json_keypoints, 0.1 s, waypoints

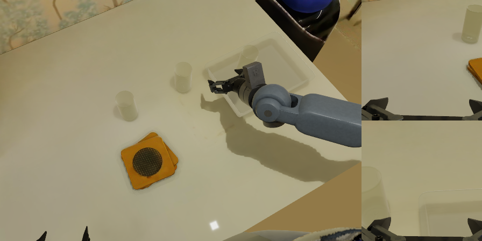R 588 -252 118, 76 3 -65, 4 -100 0, 99. L 295 335 154, 78 -22 -59, -27 -96 1, 103. Camera 131 82 971, 38 -15 -91, -38 -93 0
{"right": {"points": [497.0, -255.8, 195.4, 586.1, -192.4, 117.8, 590.9, -311.7, 117.8]}, "left": {"points": [202.2, 361.9, 225.1, 278.8, 276.1, 154.6, 311.8, 394.9, 153.6]}}

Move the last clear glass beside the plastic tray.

{"right": {"points": [485.6, -320.6, 201.7, 582.0, -268.4, 124.2, 571.8, -388.4, 124.2]}}
